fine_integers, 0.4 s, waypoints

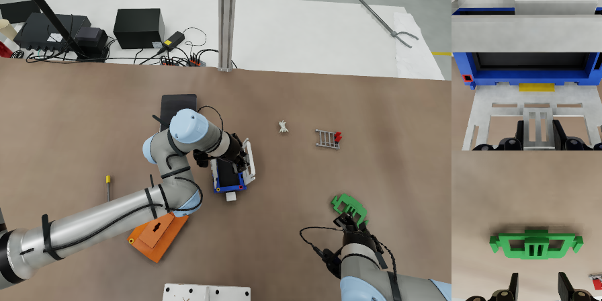R 314 -463 76, 57 -49 -66, 66 76 0, 44. L 500 -107 88, 7 -52 -85, 99 14 -1, 32. Camera 255 -28 725, 40 -1 -92, 4 -100 3
31356,-46277,7611,8126,21726,-3645,4390,49989,-10731,8823,17541,20276,-5082,3235

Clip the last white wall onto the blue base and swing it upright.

31346,-46281,7612,8118,21727,-3651,4368,49992,-9463,8865,16702,19345,-6110,3
